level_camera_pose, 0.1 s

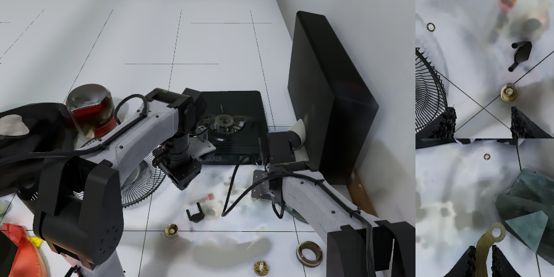R 161 654 456, 9 86 51, 99 0 -17, 16. L -73 603 448, -4 99 9, 66 10 -75, 46. Camera 745, 0 72 70, 100 0 0
R540663364509586551599500483016 L482651362496599509566510425046

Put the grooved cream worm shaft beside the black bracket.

R538664364507586551599499486000 L483650371496599514552514416046
